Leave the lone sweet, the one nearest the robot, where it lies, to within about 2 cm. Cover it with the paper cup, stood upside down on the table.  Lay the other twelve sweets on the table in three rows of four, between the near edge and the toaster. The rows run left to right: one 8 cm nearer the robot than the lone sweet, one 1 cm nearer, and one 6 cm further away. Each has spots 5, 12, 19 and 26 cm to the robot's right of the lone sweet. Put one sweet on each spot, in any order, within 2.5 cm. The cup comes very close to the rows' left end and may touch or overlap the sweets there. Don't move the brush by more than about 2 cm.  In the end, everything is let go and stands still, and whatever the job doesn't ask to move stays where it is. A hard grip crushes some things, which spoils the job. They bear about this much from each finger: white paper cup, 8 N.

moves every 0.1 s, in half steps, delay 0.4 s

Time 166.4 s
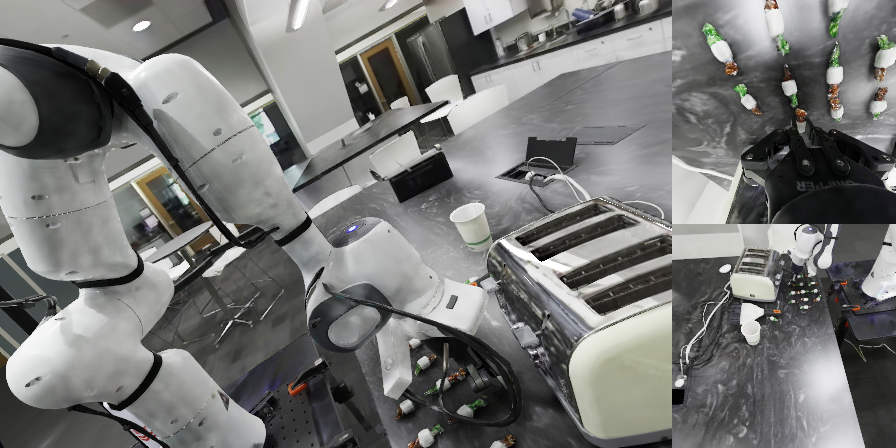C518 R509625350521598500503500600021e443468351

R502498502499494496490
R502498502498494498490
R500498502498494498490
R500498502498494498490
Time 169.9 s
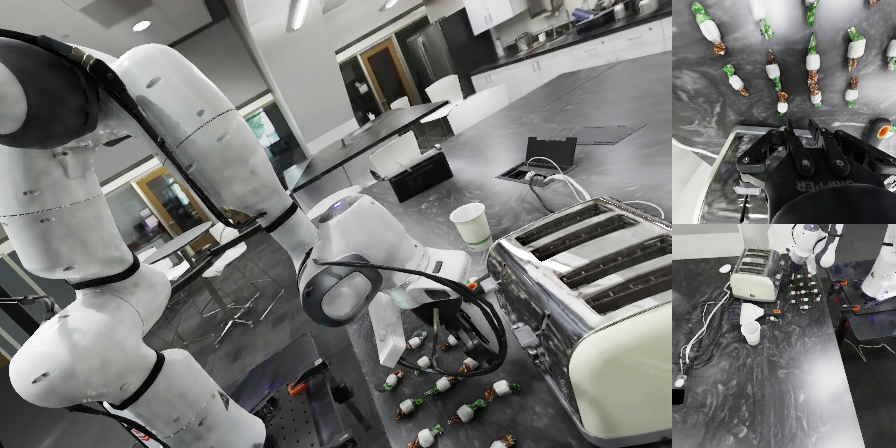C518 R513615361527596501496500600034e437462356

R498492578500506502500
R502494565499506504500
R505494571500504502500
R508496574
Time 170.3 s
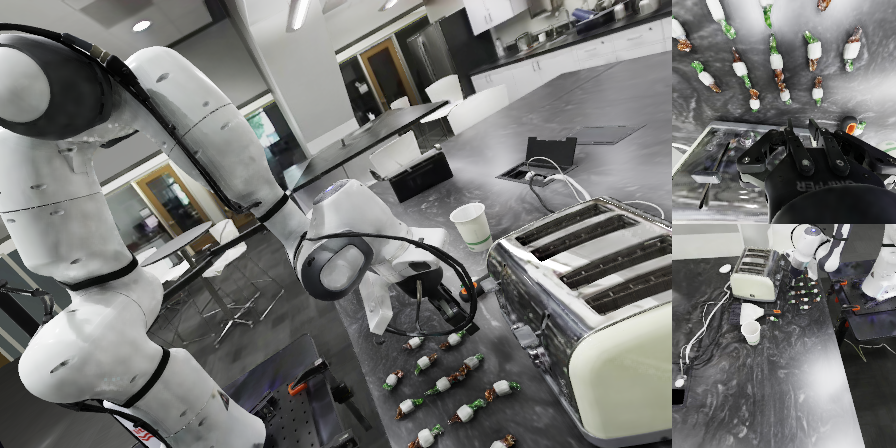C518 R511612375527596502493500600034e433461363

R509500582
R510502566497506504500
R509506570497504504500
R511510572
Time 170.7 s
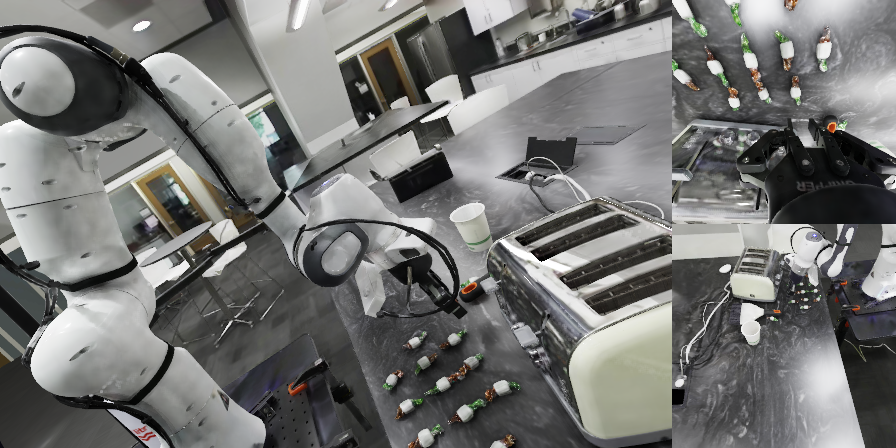C518 R511611386528596503492499600034e432461370

R513510582498504502500
R513512566497506504500
R513516566497506504500
R514520560497506504500
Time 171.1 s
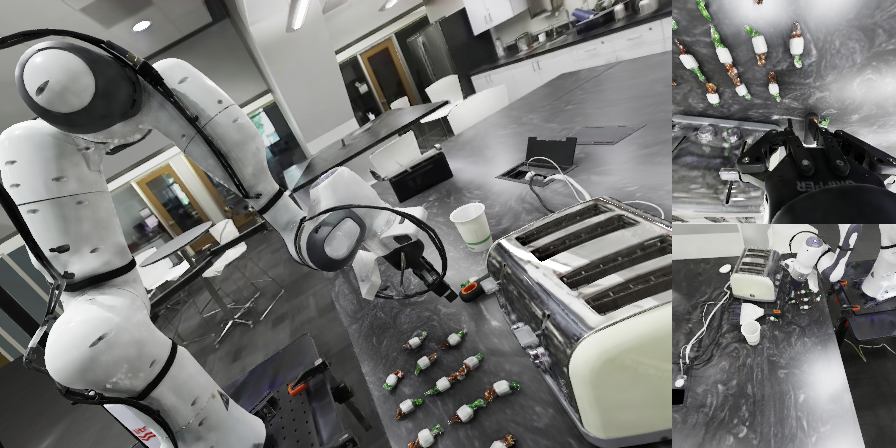C518 R511610398529596503491499600034e430461376

R517520557498506502500
R515520552497506504500
R513518538497506504500
R512522528497506504500
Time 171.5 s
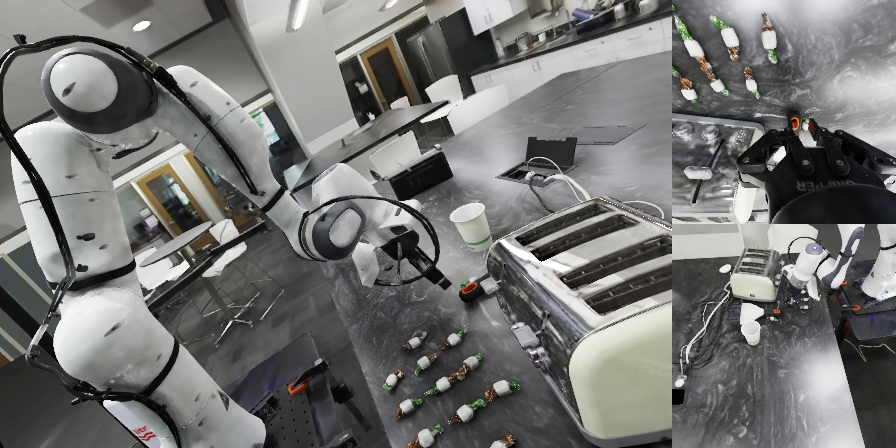C518 R511611409530595504489499599034e429463382

R514524520497506504500
R512526516497508506500
R514526516497508504500
R512526518497508504500
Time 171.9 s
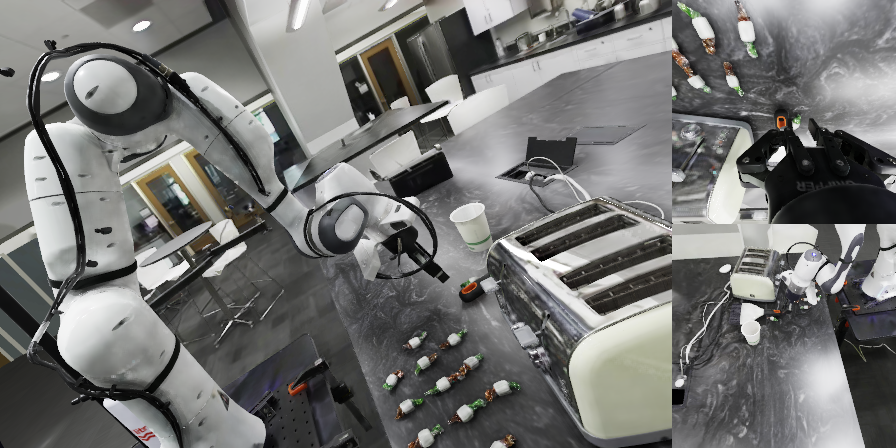C518 R512612416531595504488499599034e429465387

R510524519497508504500
R510524519499508504500
R510520513499508504500
R509516509499506504500
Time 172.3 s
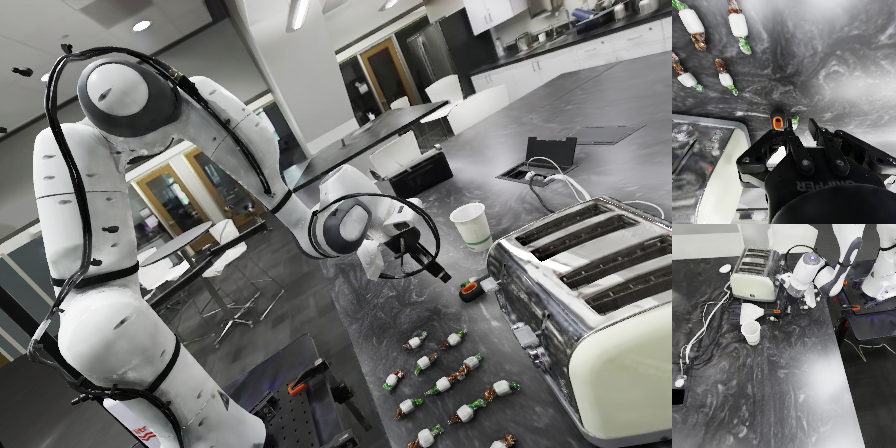C518 R513614418531595504488500599034e431467389

R507512507499506504500
R505510507499506504500
R505510507499506504500
R503510506499506504500
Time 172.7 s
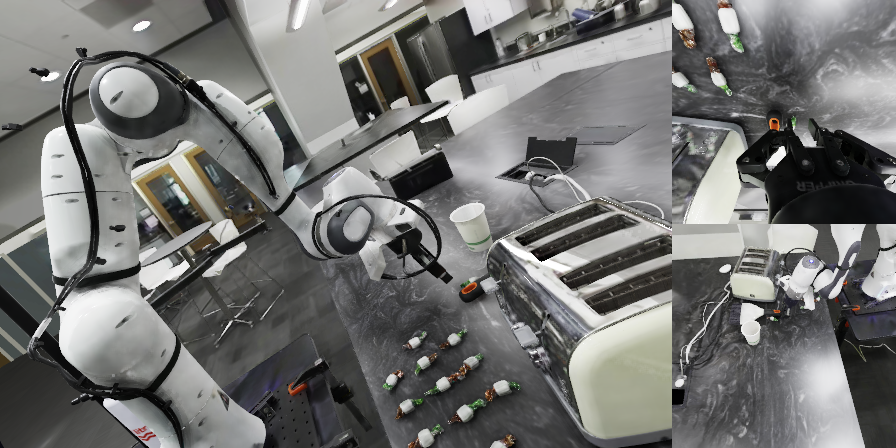C518 R514616420531595503488500599034e432469391

R503510506499506504500
R503510506499506504500
R503510506499506504500
R503508506499506504500
R503508506499506504500
R499506506499504504500
R497506506499504504500
R497504506
R497504506
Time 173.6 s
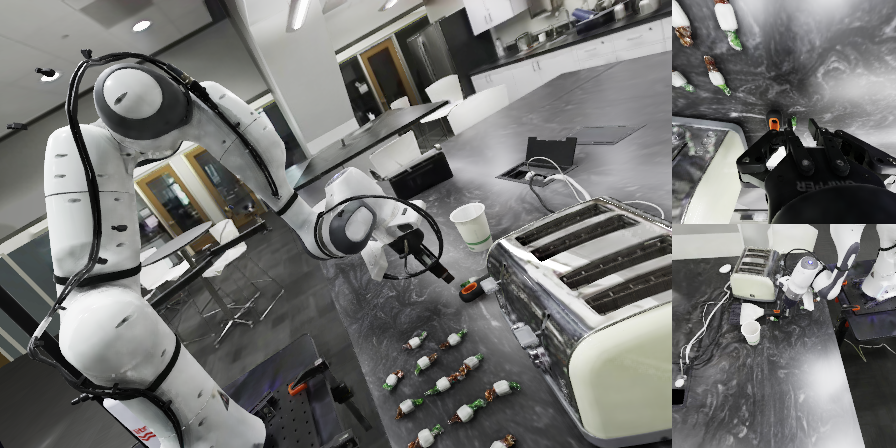C518 R515617420531595503489500599034e432470391

R495504505
R496504503
R496504503
R496504503
R496504503
R496504503
R497502504
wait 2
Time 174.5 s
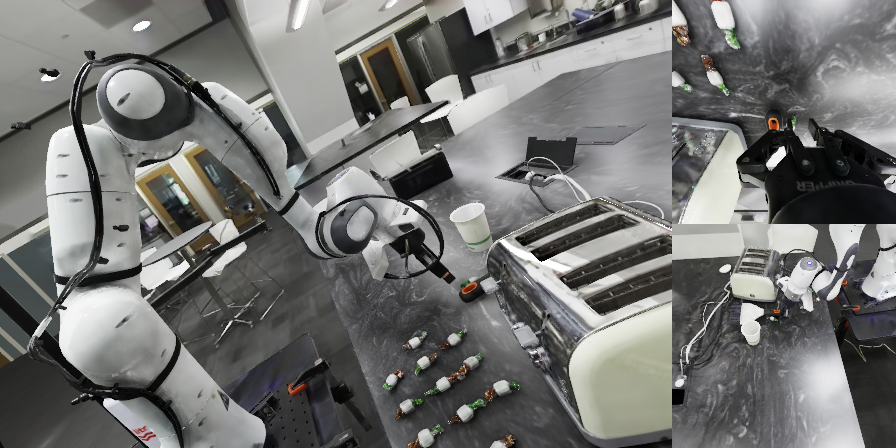C518 R515617420530595503490501599034e432470392

hold
hold
R504510499
R506520499
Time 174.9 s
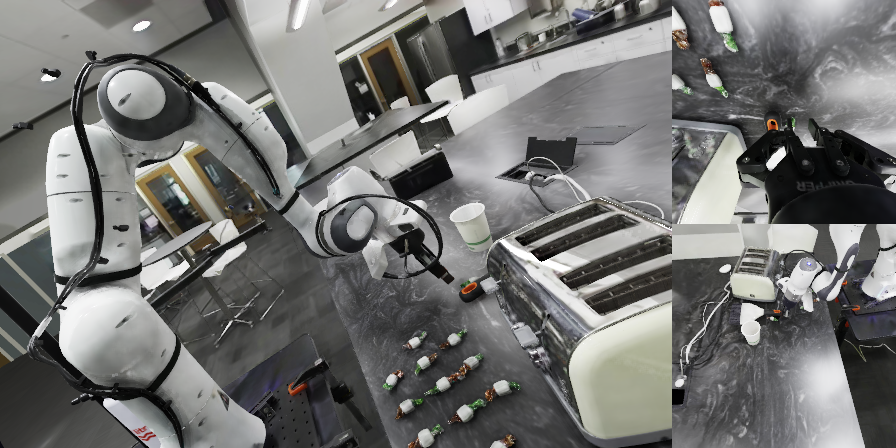C518 R515618421529596502491501600034e432470392

R510530499
R514536500
R516538500
R520538501
R525530497
R531524496
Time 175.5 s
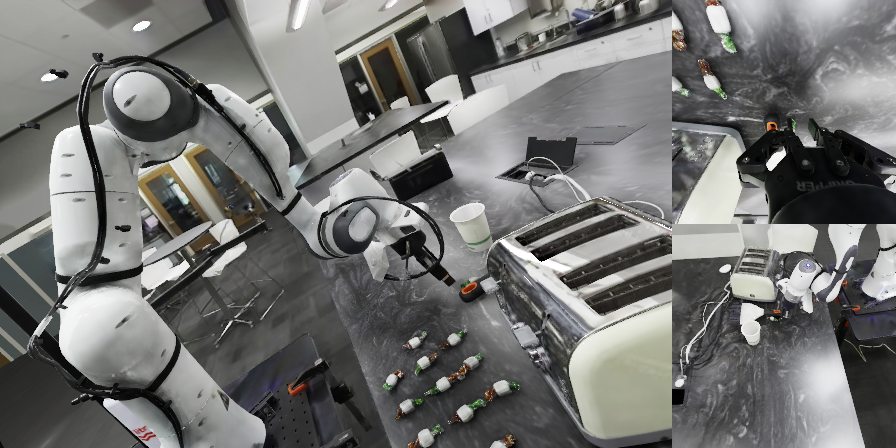C518 R515620421529596501491501600034e433472393

R539514495
R543508496504498497500
R535502496504496497500
R533502498503496496500
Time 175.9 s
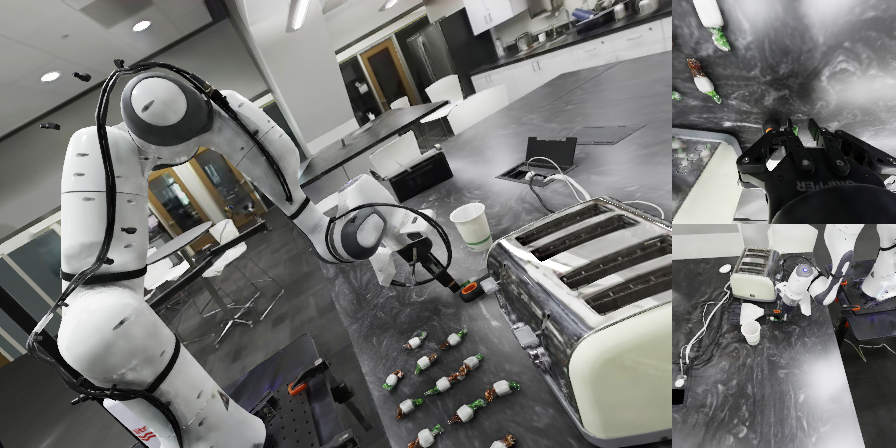C518 R516625420527596500492502600034e437475394

R529500498501494496500
R526500499500494498500
R520502499500494498500
R520502499500494498500
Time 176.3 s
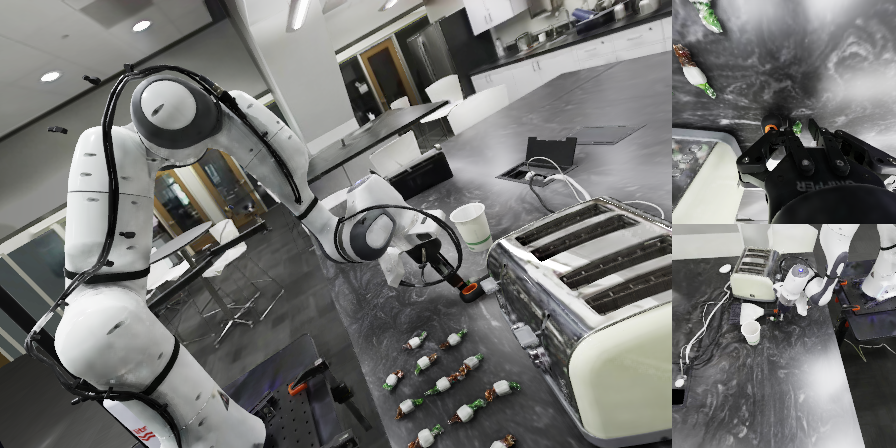C518 R521627420528596501494501600034e440478394

R521502497498492500500
R523502497498492500500
R519500496498492500500
R513500496500494500500
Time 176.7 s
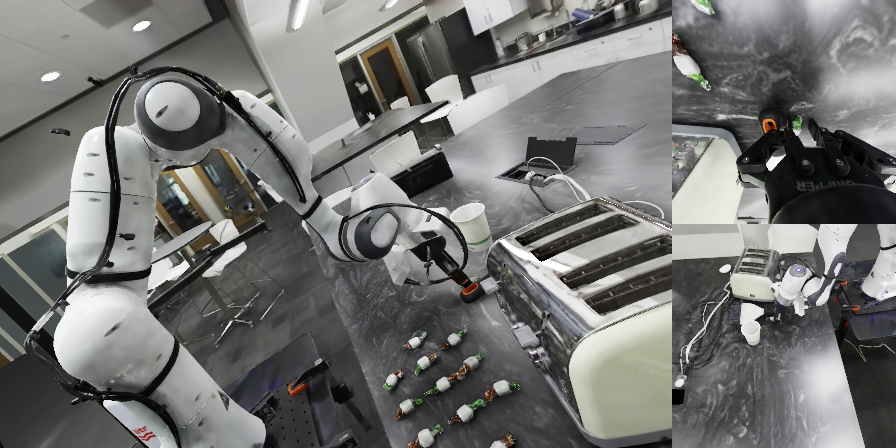C518 R524627420529596502494500600034e441479393

R509502495500494500500
R504502497498494500500
R504500497498492500500
R503500496498492500500
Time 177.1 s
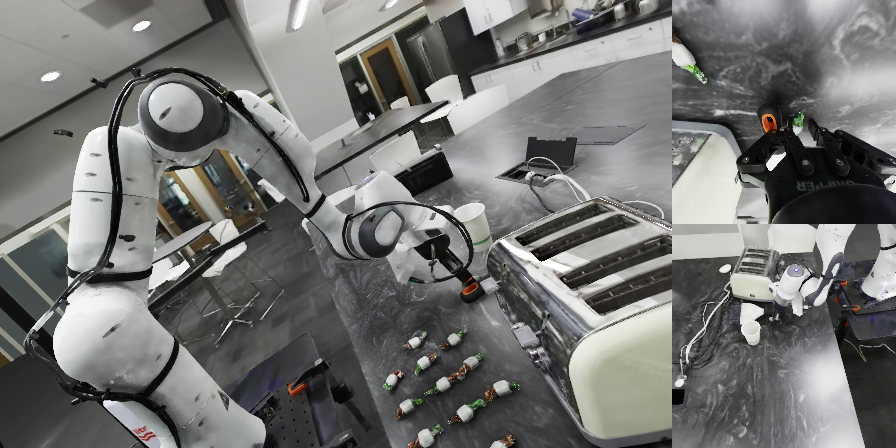C518 R526627420529596502494500600034e442480393

R503500496498492500500
R503500494498494500500
R503500494498494500500
R503500494498494500500
R503500494498494500500
R503500494498494500500
R503500494498494500500
R503500494
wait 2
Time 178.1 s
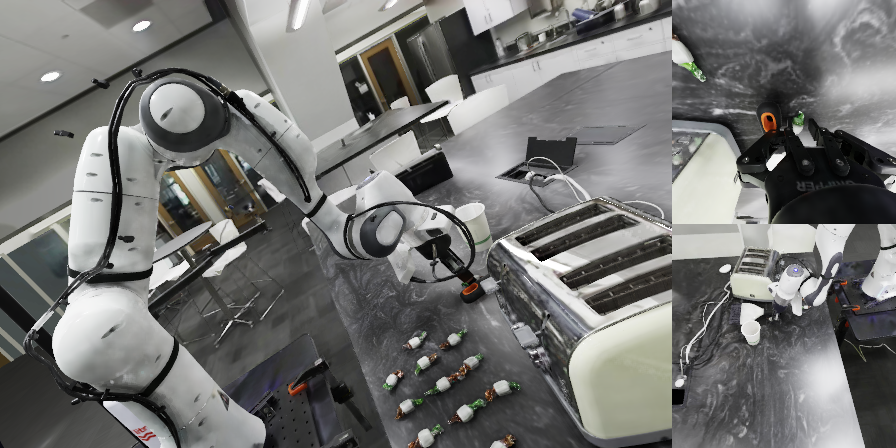C518 R526627420529596502494500600034e442480393

hold
hold
hold
hold
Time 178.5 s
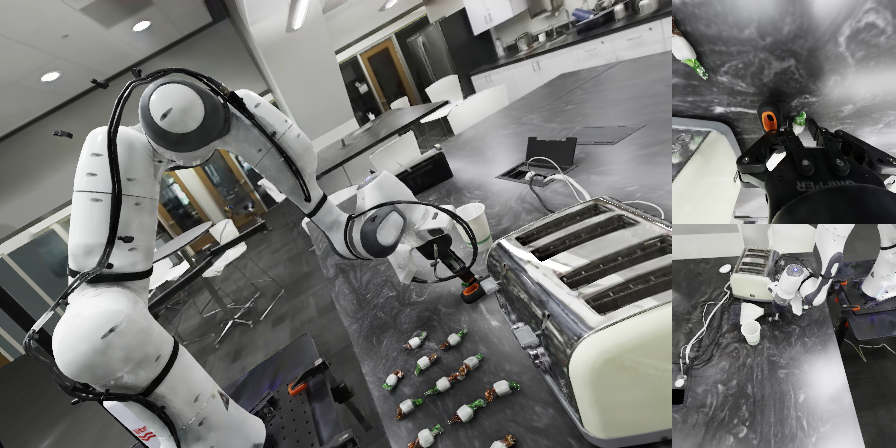C518 R527627420529596502492500600034e443480392

hold
hold
hold
R500500502500500500466
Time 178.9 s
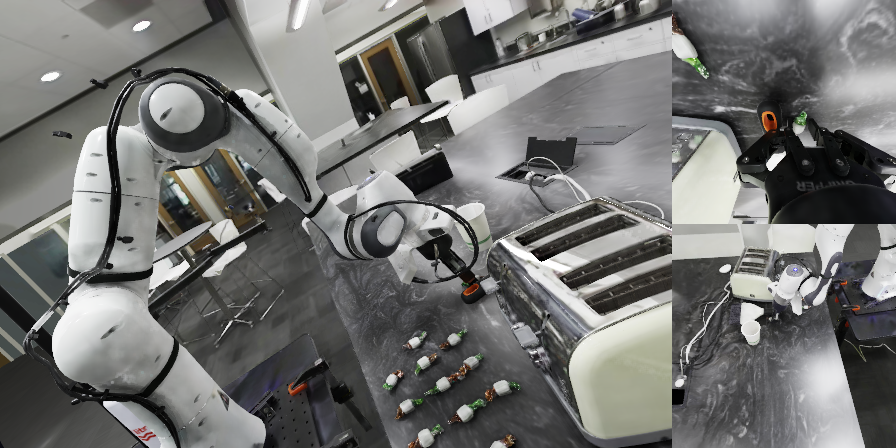C518 R527627420529596502491501600034e443480392

R500500502500500500466
R500500502500500500469
R500500500500500500479
R500500500500500500479
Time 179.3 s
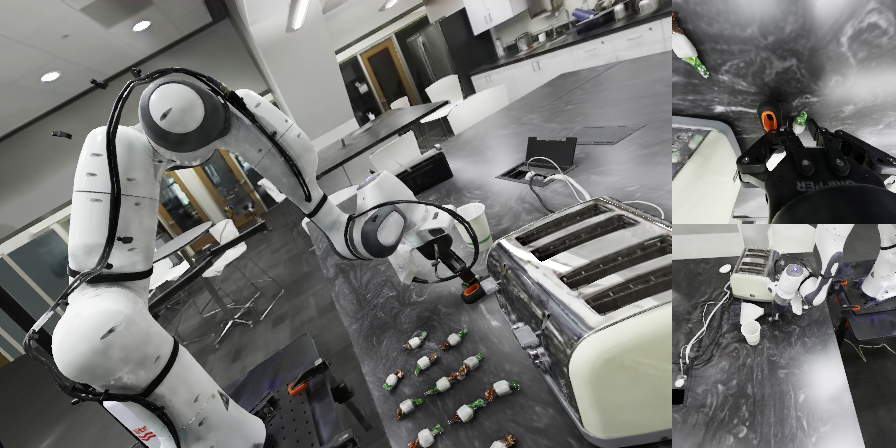C518 R527627420529596502491501600033e443480392

R500500500500500500479
hold
hold
hold
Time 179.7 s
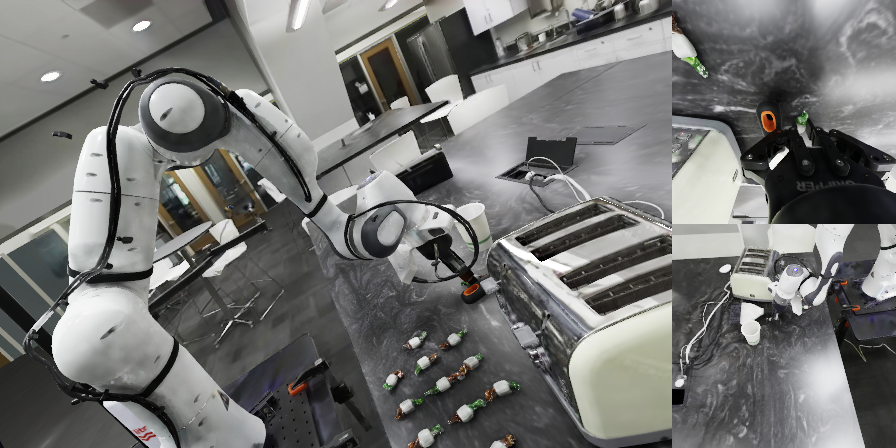C518 R527627420529596502491501600022e442479392

hold
R488468496
R477438493
R450412467500504500490
R419394439500508502490
R402412417500508502490
R395434408500508502490
R397456408500508502490
R420470433502506500490
R436478433502506498490
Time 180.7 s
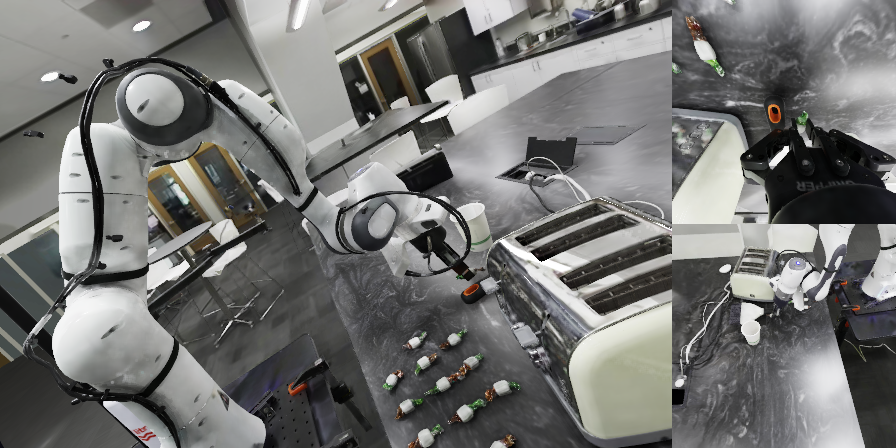C518 R524619417530595502492500600022e438474389

R447480428503506496490
R453480415503506496490
R461480430503504494490
R469478425505504495490
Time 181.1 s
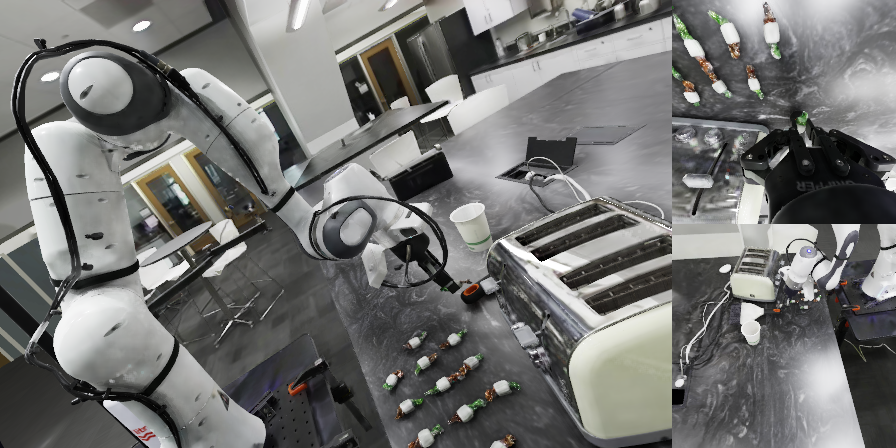C518 R513614404527596500495502600022e432465383

R476478420505504495490
R480478407504504497490
R484478425504504497490
R488478426504504497490
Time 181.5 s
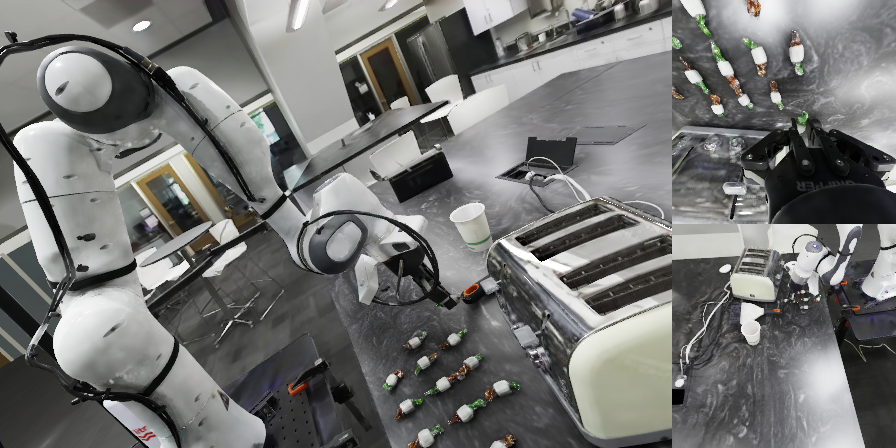C518 R508614394527596498498502600022e430463380

R491480428505504495490
R494480421505504495490
R494482437505502495490
R497482433505504495490
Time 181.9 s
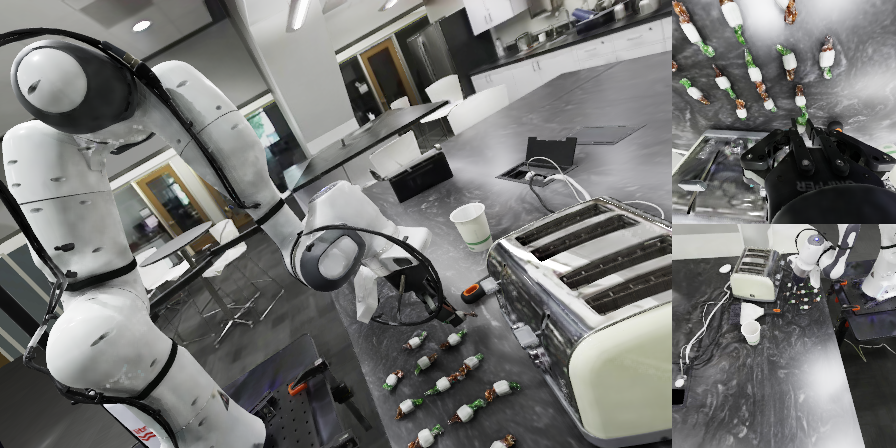C518 R507614381527596497501503600022e431461374

R499482429505504495490
R502482420505504495490
R502480436505502495490
R505482432503504494490
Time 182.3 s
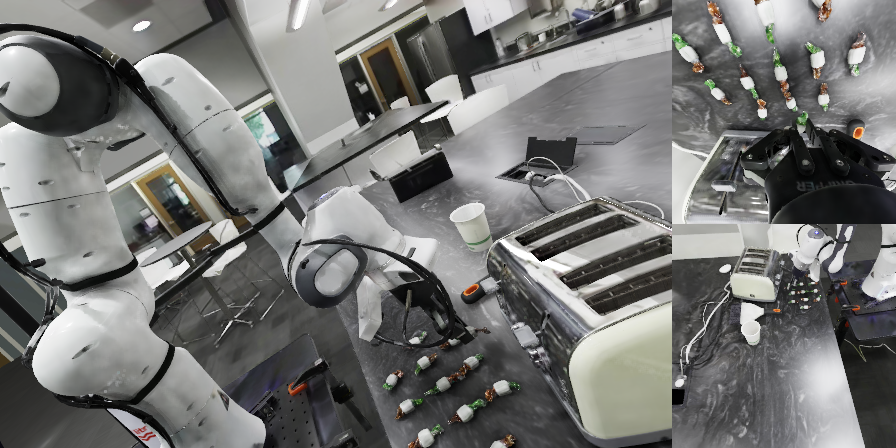C518 R508614369527596497503502600022e433461367

R511482431503504494490
R514484423503504494490
R512486439
R511500433503504496490
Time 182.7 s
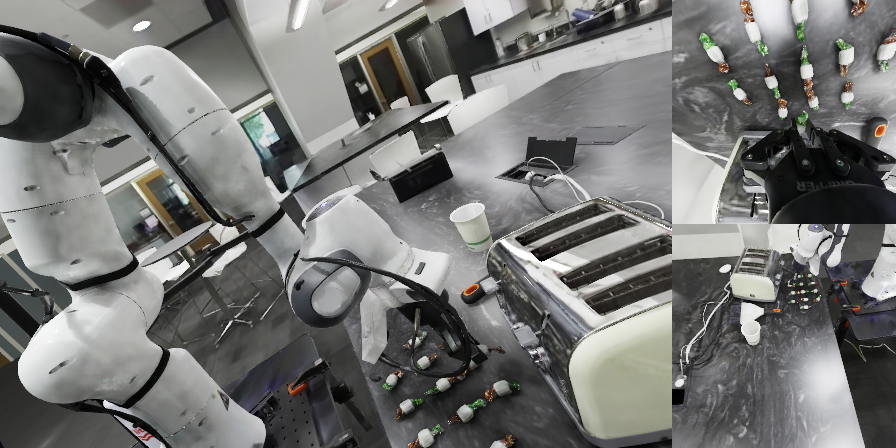C518 R509614357527596497505502600022e434461359

R511512433
R513524433500504498490
R511524449
R510534467
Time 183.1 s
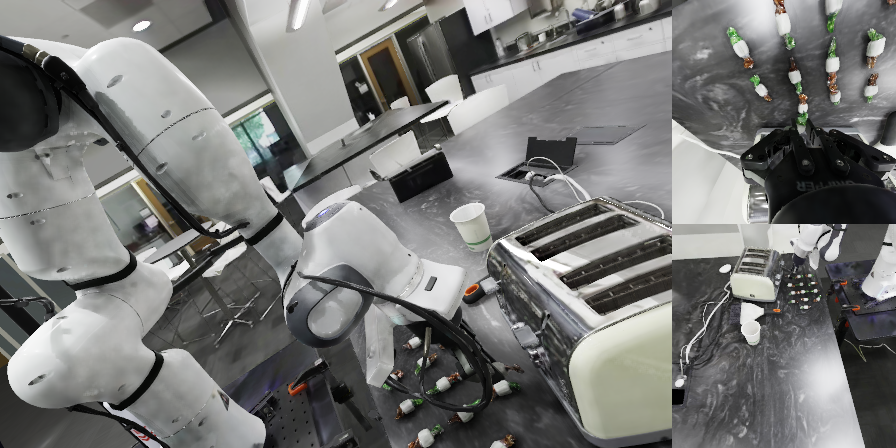C518 R510613346528596497507501600022e434461351

R511540481
R510542487503500496490
R510540485
R508532485
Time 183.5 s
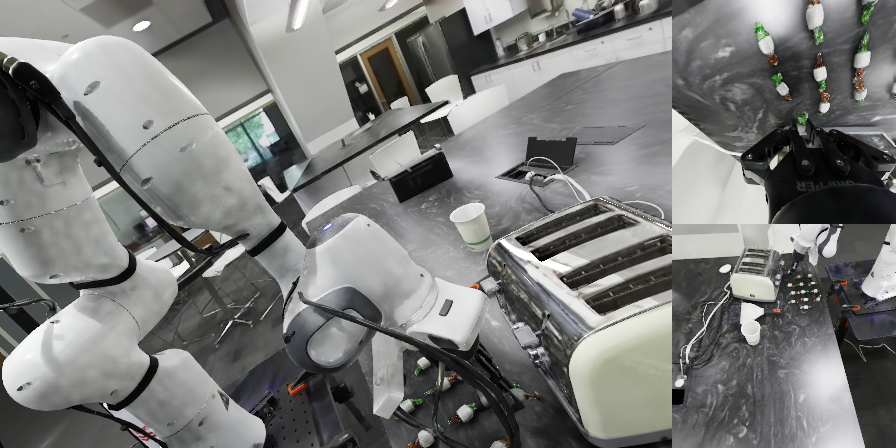C518 R511615335528596496510501600022e436463345

R508526487
R507522491
R505520493
R505520495
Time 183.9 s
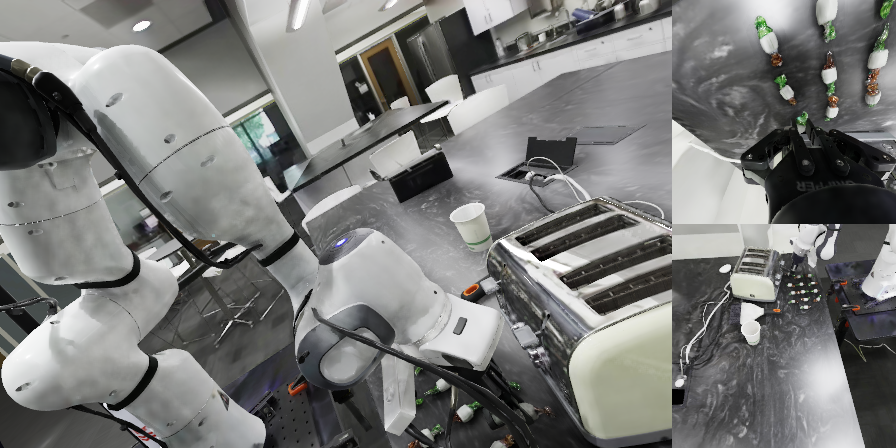C518 R512620334527596497510501600022e440467343

R504520497
R504518497
R504512497
R504506497
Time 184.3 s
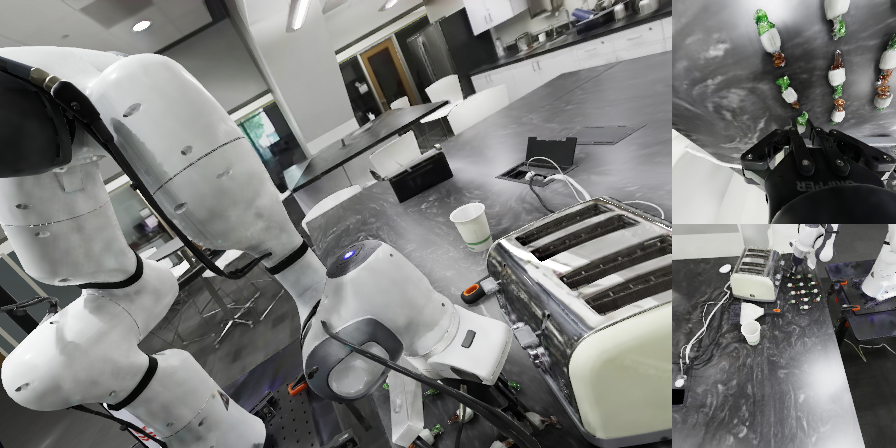C518 R512624333527596497510500600022e443469342

R506500499
R504498499
hold
hold
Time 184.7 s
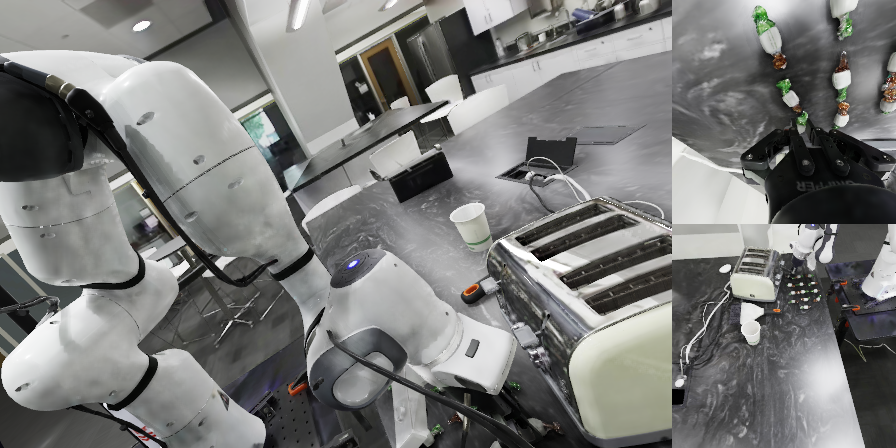C518 R512627332527596498510500600021e445471341

hold
hold
hold
hold
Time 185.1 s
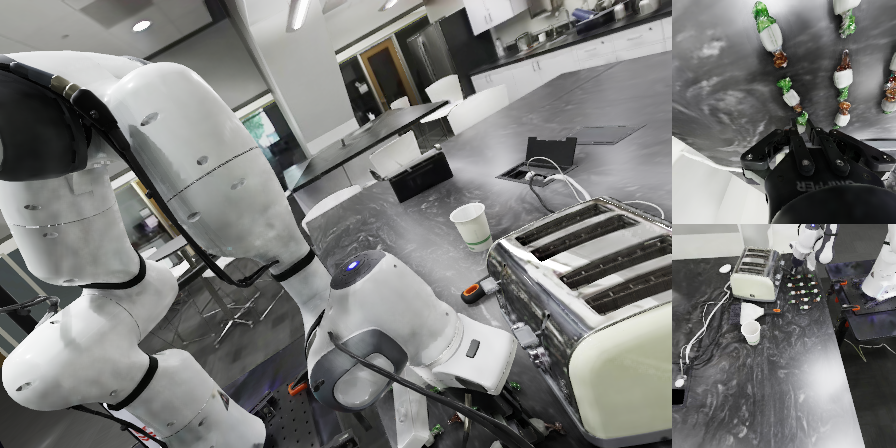C518 R513627332528596498509500600021e446472342

hold
hold
hold
R496500499
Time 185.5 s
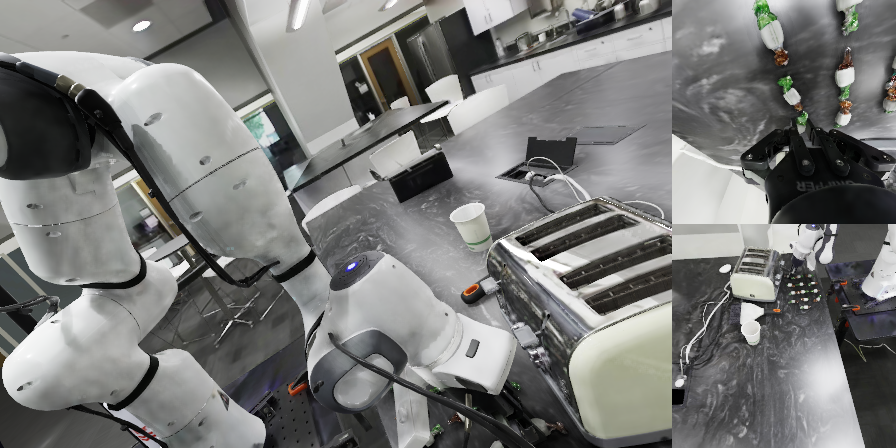C518 R513626332529596497509500600021e446472342

hold
hold
hold
hold
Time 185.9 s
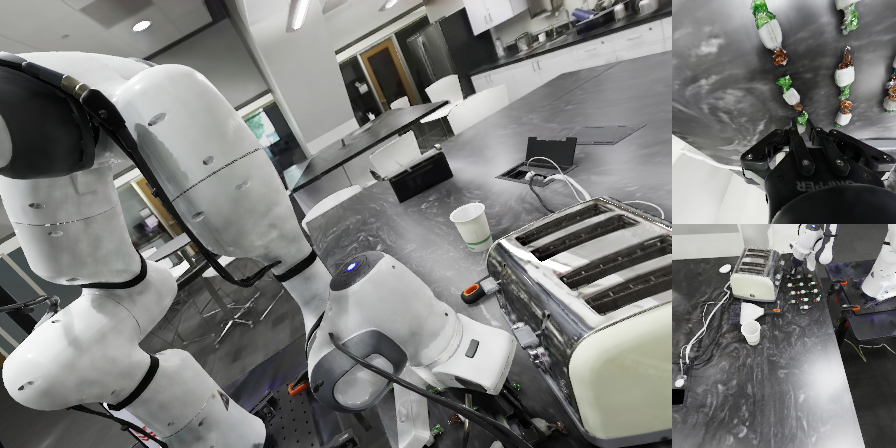C518 R513627332529596497510500600021e447472343

R498498502500500500521
R498498500500500500521
R500498500500500500521
R500498500500500500513
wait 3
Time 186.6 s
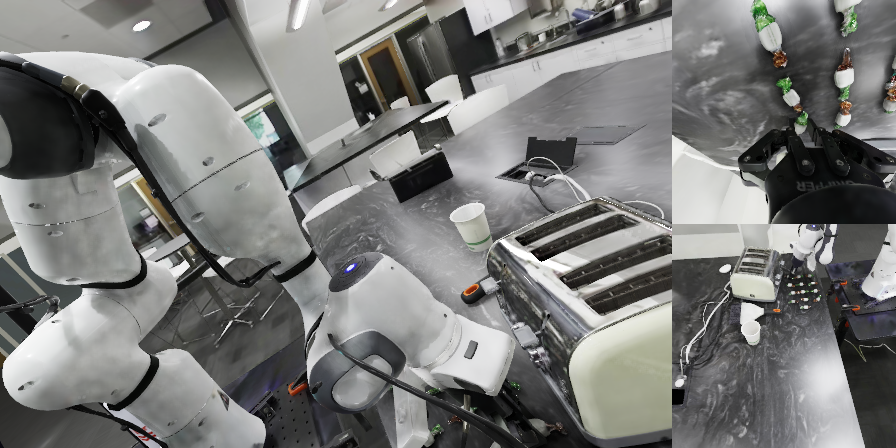C518 R513627332529596497510500599034e447472343

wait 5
R500464502
R499430504
R494396531
R485372554
R474388577
R468414589499504506500
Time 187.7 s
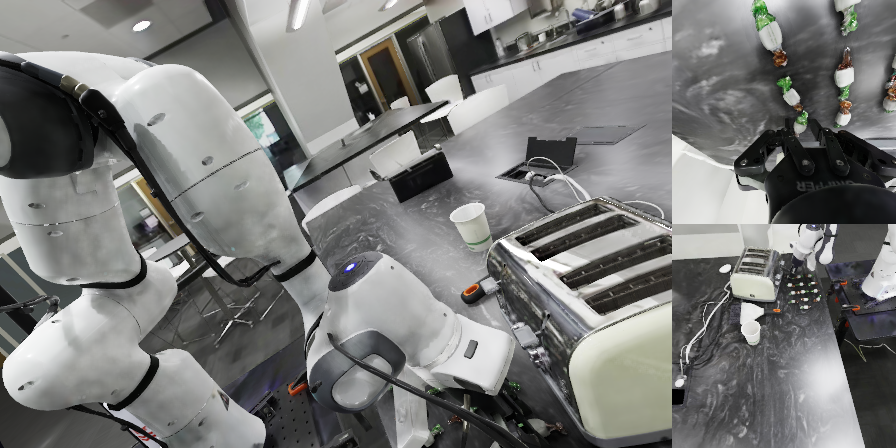C518 R513626332530595497510500599043e445471343

R464440592499506506500
R471466571499506506500
R473480569498510512500
R477488570500512516500
